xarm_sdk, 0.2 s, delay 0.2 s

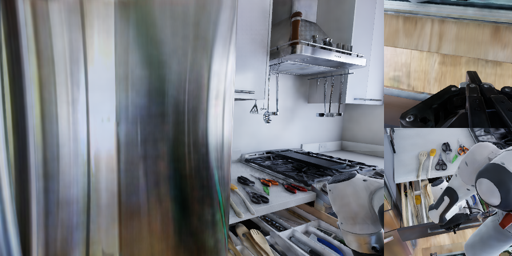R 173 110 -67, -30 -21 -93, -15 97 -18, 0. Camera -43 724 427, 94 -33 -10, -33 -94 2
arm.set_servo_cartesian([173.2, 109.7, -66.8, -169.3, -18.8, -175.0])
arm.set_gripper_position(4)

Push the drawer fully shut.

arm.set_servo_cartesian([172.9, 114.6, -77.7, -170.0, -17.9, -175.8])
arm.set_gripper_position(3)
